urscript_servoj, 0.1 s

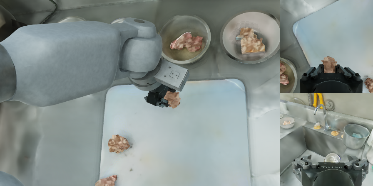R joints -130 35 109 91 39 -22 -75, 309 -591 240, 72 38 -57, 48 -88 2, 102. L joints 110 69 -44 -110 -57 9 37, 404 209 94, 1 0 -100, -92 39 -1, 27. Camera 153 11 873, 31 33 -89, 10 -95 -31
servoj([-2.2639, 0.6084, 1.8994, 1.5890, 0.6848, -0.3886, -1.3033]) # right
rq_move(0) # right
servoj([1.9207, 1.2021, -0.7621, -1.9242, -0.9881, 0.1560, 0.6543]) # left
rq_move(187) # left

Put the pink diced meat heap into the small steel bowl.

servoj([1.9236, 1.2010, -0.7595, -1.9184, -0.9884, 0.1555, 0.6562]) # left
rq_move(255) # left
